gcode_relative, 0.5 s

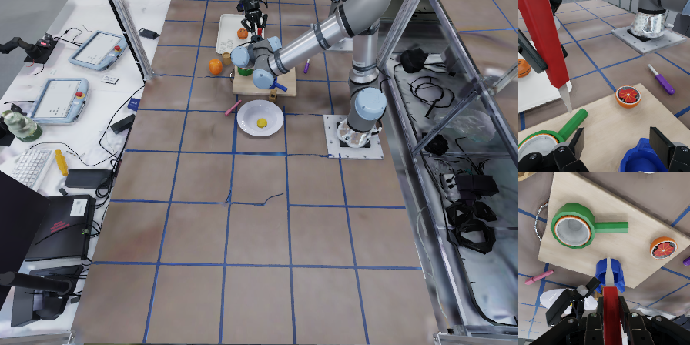R 452 -63 198, -27 54 -80, -89 -45 -1, 18. L 412 14 122, -37 -70 -61, -88 47 0, 74. Camera 462 1122 1000, -2 -48 -88, -100 -1 3

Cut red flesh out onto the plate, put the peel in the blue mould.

T1 G91 G1 X0.0 Y0.0 Z0.0 A0.0 B0.0 C0.0 S0.0
T2 G91 G1 X-54.9 Y-53.9 Z-21.4 A1.5 B-0.4 C16.9 S74.8
